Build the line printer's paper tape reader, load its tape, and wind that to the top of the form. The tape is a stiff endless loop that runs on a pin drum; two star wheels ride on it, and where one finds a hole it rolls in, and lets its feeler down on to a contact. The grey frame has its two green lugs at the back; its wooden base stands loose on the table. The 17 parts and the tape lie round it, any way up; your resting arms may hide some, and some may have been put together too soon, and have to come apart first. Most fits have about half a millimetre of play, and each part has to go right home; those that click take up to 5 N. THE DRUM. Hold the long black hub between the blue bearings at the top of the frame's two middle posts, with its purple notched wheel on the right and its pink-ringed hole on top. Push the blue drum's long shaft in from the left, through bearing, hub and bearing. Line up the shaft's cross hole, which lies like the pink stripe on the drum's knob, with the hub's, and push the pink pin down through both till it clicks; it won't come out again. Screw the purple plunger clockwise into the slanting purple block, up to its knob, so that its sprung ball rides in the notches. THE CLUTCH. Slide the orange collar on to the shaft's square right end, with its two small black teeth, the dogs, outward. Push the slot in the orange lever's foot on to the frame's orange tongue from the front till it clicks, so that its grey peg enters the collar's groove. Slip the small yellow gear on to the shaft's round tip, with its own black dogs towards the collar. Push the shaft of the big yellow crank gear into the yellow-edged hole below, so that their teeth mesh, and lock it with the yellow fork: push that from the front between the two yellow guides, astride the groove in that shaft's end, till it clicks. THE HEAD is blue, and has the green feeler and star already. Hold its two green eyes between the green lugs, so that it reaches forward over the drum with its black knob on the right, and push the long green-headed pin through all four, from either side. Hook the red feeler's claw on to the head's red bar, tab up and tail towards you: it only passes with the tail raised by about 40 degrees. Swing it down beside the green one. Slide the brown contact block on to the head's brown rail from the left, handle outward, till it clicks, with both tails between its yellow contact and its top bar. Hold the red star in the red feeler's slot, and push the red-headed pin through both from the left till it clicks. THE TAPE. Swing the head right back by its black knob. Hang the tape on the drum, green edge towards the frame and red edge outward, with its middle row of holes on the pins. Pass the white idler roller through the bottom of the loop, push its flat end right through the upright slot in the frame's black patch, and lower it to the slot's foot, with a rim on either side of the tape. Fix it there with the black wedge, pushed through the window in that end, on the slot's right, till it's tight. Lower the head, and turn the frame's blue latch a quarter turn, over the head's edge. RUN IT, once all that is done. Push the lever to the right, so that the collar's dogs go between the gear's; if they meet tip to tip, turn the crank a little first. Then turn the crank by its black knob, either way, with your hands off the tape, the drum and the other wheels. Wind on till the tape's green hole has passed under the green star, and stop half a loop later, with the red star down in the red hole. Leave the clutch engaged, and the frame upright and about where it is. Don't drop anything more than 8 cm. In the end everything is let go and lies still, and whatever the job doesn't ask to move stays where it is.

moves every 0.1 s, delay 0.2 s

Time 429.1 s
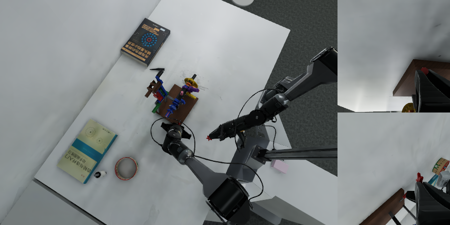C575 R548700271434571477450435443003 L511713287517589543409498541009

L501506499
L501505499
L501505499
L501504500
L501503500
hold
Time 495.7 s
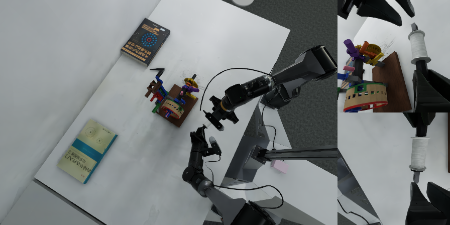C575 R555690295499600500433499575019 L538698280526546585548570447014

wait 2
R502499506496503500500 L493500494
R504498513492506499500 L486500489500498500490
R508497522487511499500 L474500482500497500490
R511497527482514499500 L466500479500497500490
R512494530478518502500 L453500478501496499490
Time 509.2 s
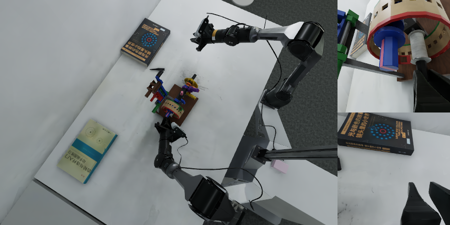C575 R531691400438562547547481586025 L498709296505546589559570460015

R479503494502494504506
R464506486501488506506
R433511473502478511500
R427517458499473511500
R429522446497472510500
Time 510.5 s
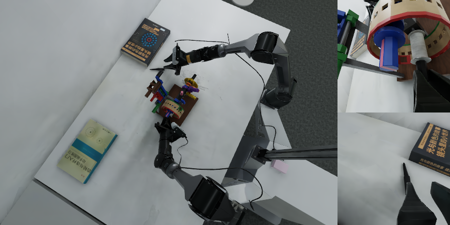C575 R493710369415552509506492599031 L498709296505546589559570460015

R498499500
R499498501
R499498500
hold
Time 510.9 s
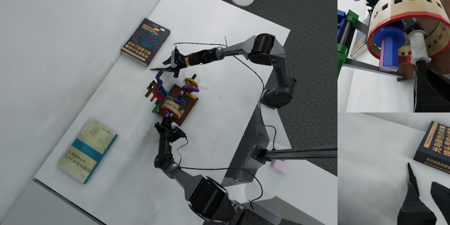C575 R492711368415552510506491599031 L498709296505546589559570460015

R497500499498500499468
R494502499497500499468
R493504499495500499482
R496507499497500498500
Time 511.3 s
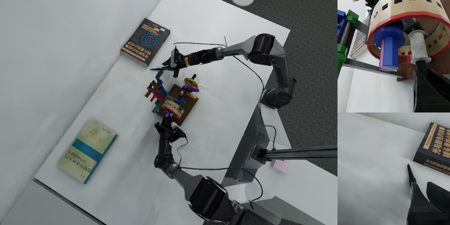C575 R491710368414551509506493600000 L498709296505546589559570460015

R496507499497500497500
R495507500496500497500
R494506500495501497500
R496507500497501497500
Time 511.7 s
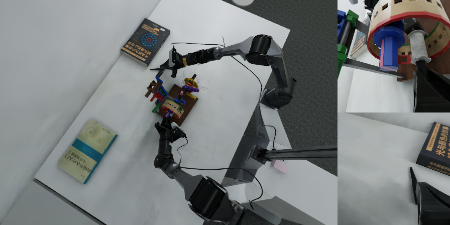C575 R488711368414551506506497600000 L498709296505546589559570460015

R499507501499501497500
R501507502
R502507502
R502507502
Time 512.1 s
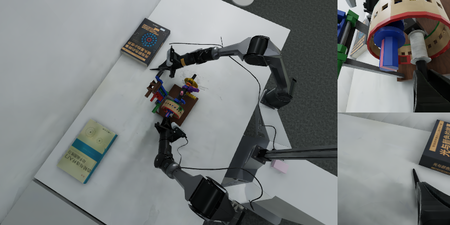C575 R487712367415552505506501600000 L498709296505546589559570460015

R502507503
R502507502
R502507503
R501507503
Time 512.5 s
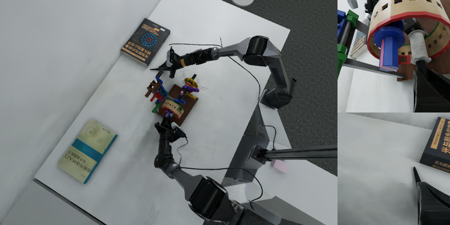C575 R487713367415553505506501600000 L498709296505546589559570460015

R501505502
R501503502
R501502502
R501501502
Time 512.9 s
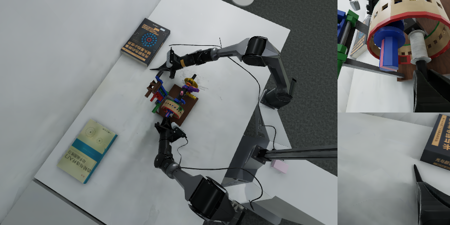C575 R487715367415553505506500600000 L498709296505546589559570460015

R501501502
R501501502
R501502502
R501501501
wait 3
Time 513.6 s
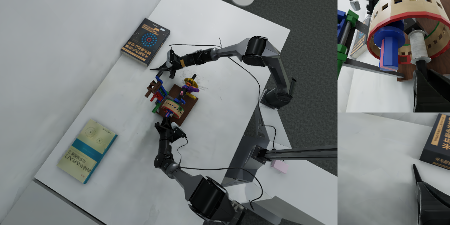C575 R487715368416554505506500600000 L498709296505546589559570460015

hold
R500501500
R500502500
R500503500
R500504500
R500505500
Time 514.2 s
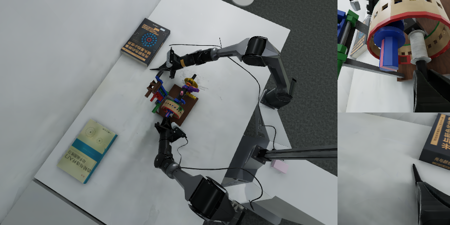C575 R487715368416554506507500600000 L498709296505546589559570460015

R500505500
R500506499
R501506499
R501506499
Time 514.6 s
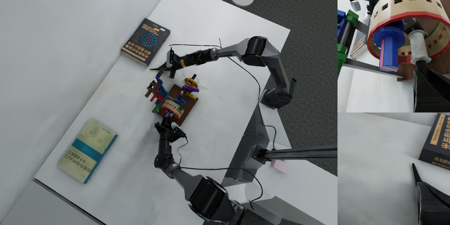C575 R487715368416553506507499600000 L498709296505546589559570460015

R501506499
R501506499
R501506498
R501506498
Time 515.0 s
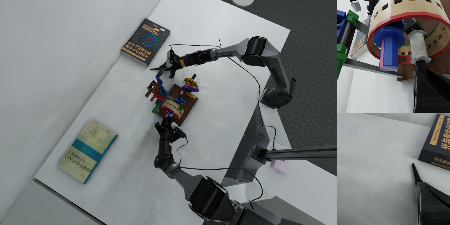C575 R487715368416553506507499600000 L498709296505546589559570460015

R500500500500500500500
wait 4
R500501500
hold
hold
hold
R500501501
R500501502
R500501503
R501502504
R501502504
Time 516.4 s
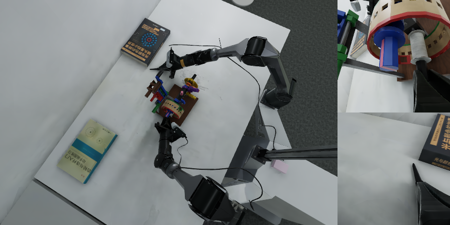C575 R487715368415553506507499600000 L498709296505546589559570460015

R501502504
R501502505
R501502506
R502502507
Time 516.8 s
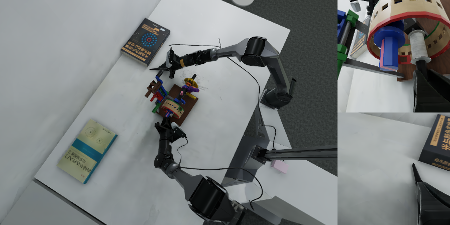C575 R486715368415553506506499600000 L498709296505546589559570460015

R502502507
R502502507
R502503506
R503503505
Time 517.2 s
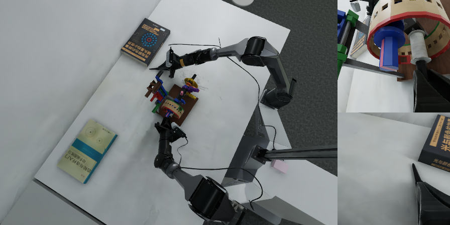C575 R486715369415553506506499600000 L498709296505546589559570460015

R503502505
R503503505
R503503504
R500500500
R500500500
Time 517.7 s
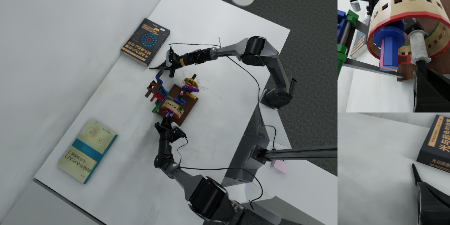C575 R486715370415552506506499600000 L498709296505546589559570460015

hold
hold
hold
hold
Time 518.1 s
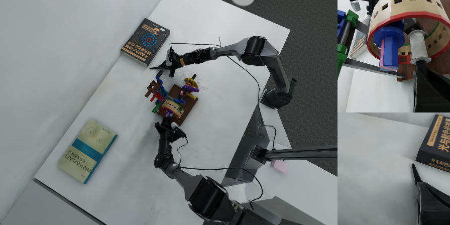C575 R486715370415553506506500600000 L498709296505546589559570460015

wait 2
R500500500496500500500
R500500500492500501500
R500500501488499501500
R500500501486499502500
R500500501484499502500
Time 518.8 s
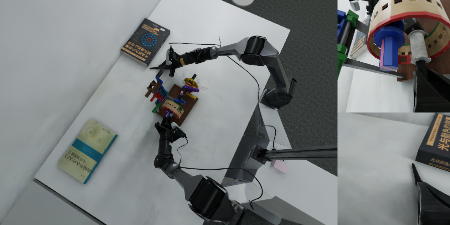C575 R486715370415553502507507599000 L498709296505546589559570460015

R500501501484499501500
R500500501488499501500
R501500501493499501500
R501501502
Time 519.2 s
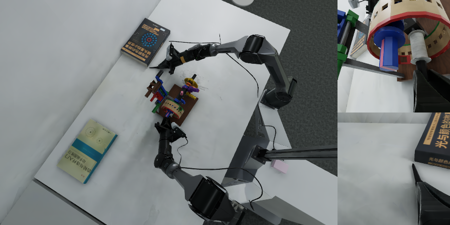C575 R486715371414551495507522597000 L498709296505546589559570460015

R501501503
R501501503
R501501504
R501501504
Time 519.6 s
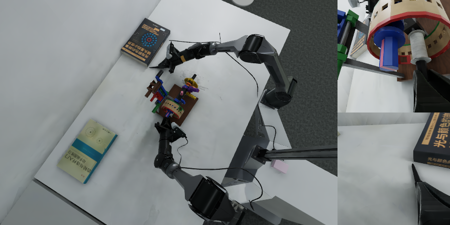C575 R486715372414551494507523597000 L498709296505546589559570460015

R501501502
hold
R500500497
R500500497
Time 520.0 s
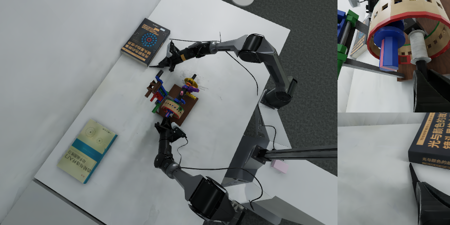C575 R487715374414551495508523597000 L498709296505546589559570460015

R500500497
R500501497
R500501498
R500500500500500500500
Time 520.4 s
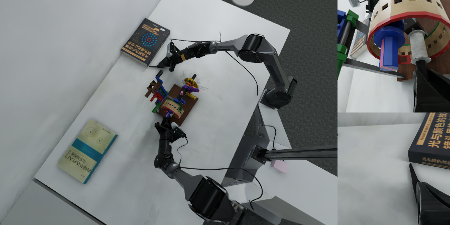C575 R487715374414551494507524597000 L498709296505546589559570460015

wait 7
R500498500
R500496500
R502495499504500501514
R503494498507500502510
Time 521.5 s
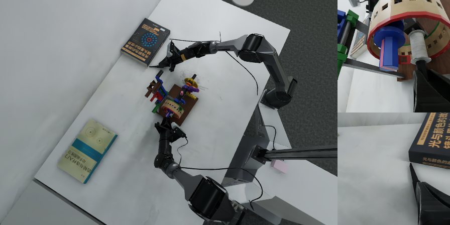C575 R487715374414551494507524597001 L498709296505546589559570460015

R506494498513500503520
R506494497515501504513
R504494497514501504507
R503492498513501504509
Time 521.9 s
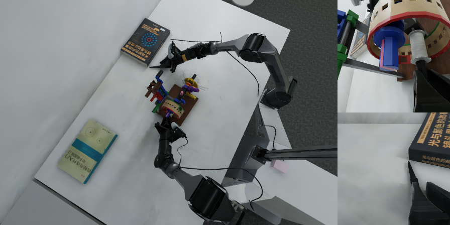C575 R489716373413550498506515599022 L498709296505546589559570460015

R503490499513501504509
R500485500509501505505
R498484501505501504500
R497483501502501504500
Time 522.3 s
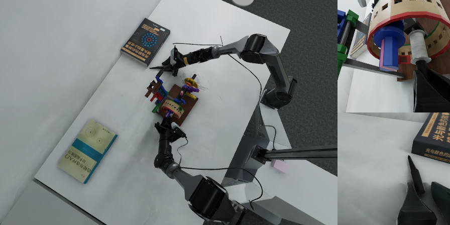C575 R491718372413549504505501600031 L498709296505546589559570460015

R497483501501501504500
R496483501501501504500
R496483500501500504500
R496485500501500503500
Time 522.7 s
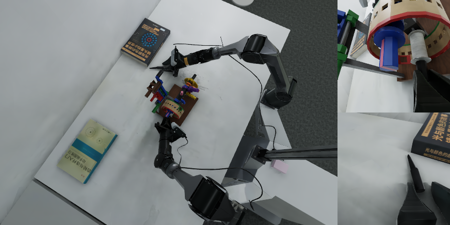C575 R491718372413549505506500600031 L498709296505546589559570460015

R497490499
R498494499
R499497499
hold
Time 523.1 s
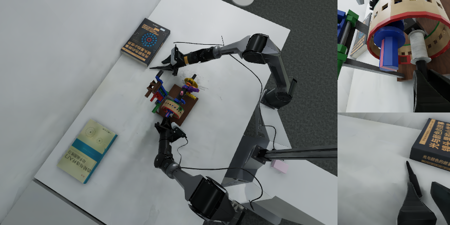C575 R490715372412547506506500600031 L498709296505546589559570460015

hold
hold
hold
R498500499493498499468
R496499498487496497468
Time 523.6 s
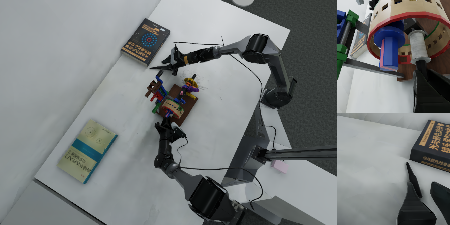C575 R490714372412547506506500600031 L498709296505546589559570460015

R495500498481495496482
R496505499480494494500
R499510500484496494500
R501512501489497495500
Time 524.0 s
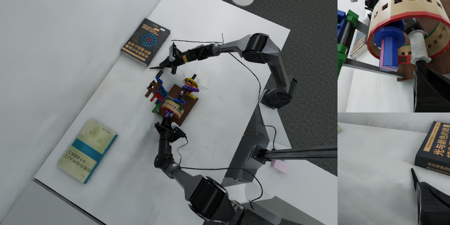C575 R487711371413548492501517598000 L498709296505546589559570460015

R502512501495499497500
R502512502497499498500
R502512503
R502511503
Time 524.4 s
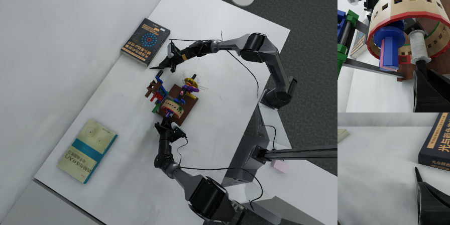C575 R487712370414549488499524597000 L498709296505546589559570460015

R502511504
R502511504
R502511504
R502511504
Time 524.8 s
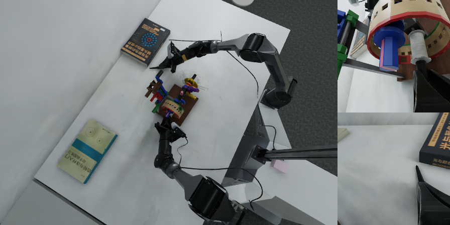C575 R487714370414549487499524597000 L498709296505546589559570460015

R501510504
R501509504
R501508504
R501507504
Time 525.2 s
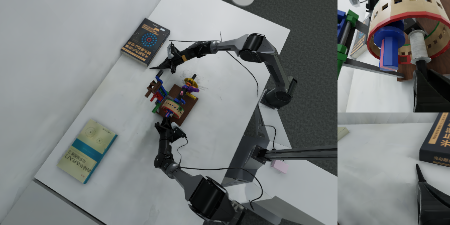C575 R487714370414550487499525597000 L498709296505546589559570460015

R501507504
R502506504
R502504503
R501504502
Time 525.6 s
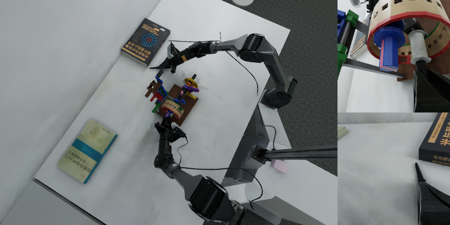C575 R487715370414550487499525597000 L498709296505546589559570460015

R501504501
R501504501
R501504500
R501503500
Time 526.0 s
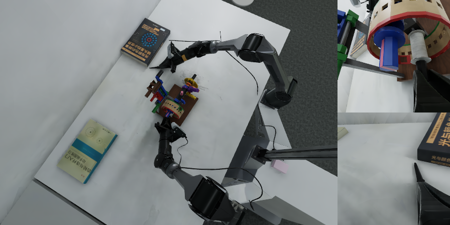C575 R487715371414549487499525597000 L498709296505546589559570460015

R501503500
R501503500
R501503500
R501503500
R501503500
R501502500
R501502500
R501502500
R501502500
R501502500
R501502500
R501502500
R501502500
R501502501
R501502503
R500502504
R500501505
R500501506502501499500
R500501505504501499500
R500500505509501500500
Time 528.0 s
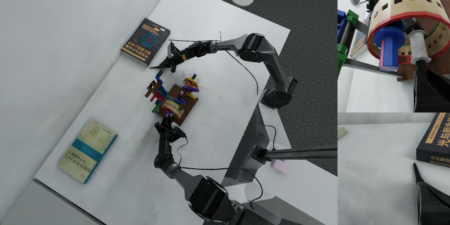C575 R487715371414549487500524597000 L498709296505546589559570460015

R500500504513501500500
R500500504516501499500
R500500505517502499500
R500499506514502499500
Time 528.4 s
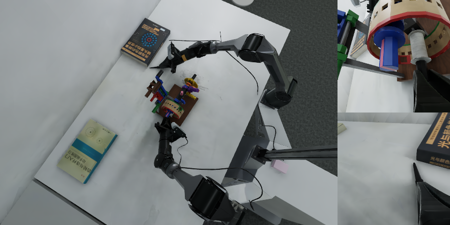C575 R487715371414550491498515599000 L498709296505546589559570460015

R501499507511502499500
R501498507506503499500
R501498507503503499500
R501498507502503499500
